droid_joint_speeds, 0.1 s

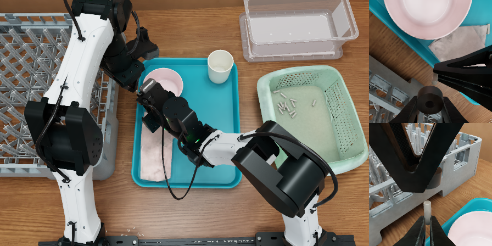R joints 47 117 54 46 1 -2, 380 135 112, 68 67 -28, 71 -71 3, 5. L joints -10 128 125 -94 7 35, 392 158 158, -13 -10 -99, -70 -70 16, 21. Camera 9 19 868, 36 1 -93, -2 -100 -1

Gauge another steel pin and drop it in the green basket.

[-0.47, -0.90, -0.36, -1.12, -0.18, 0.57, 1.00, 0.00, 0.00, 0.00, 0.00, 0.00, 0.00, 1.00]
